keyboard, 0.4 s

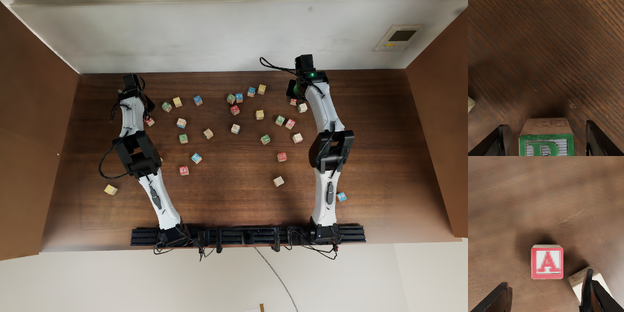R 275 849 544, 10 92 38, 97 -1 -25, 47. L -412 906 493, -30 92 26, 67 1 74, 47. Camera 933, 0 95 30, 100 0 0

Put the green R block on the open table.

R> x1 L> x44
